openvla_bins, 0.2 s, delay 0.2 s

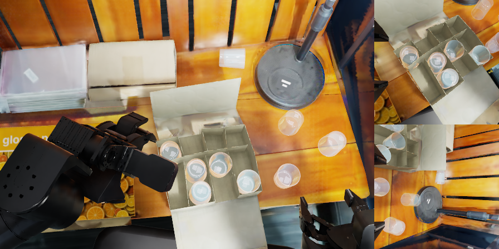R 243 131 760, -13 -62 78, 99 -16 4, 74. L -85 55 827, 32 13 94, -39 92 1, 53. Camera 974, 0 -29 -96

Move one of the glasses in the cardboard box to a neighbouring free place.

128 128 128 128 128 128 179 148 140 133 127 117 174 129
